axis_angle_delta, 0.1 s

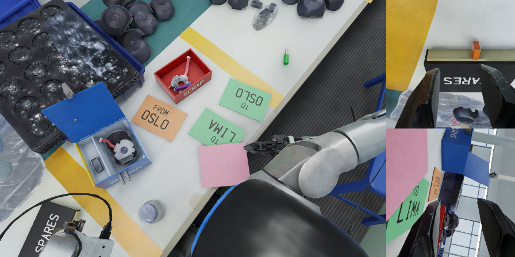R 70 -188 79, 82 55 -14, 3 20 98, 34. L 299 222 70, 32 10 -94, -32 95 -1, 34. Camera 102 10 690, 18 -25 -95, -82 -57 0

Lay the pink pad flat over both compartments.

right position: -4.5 1.7 0.5; rotation: 0.35 0.61 0.71 8.5; gripper: 3.4
left position: 0.0 0.0 0.0; gripper: 3.4
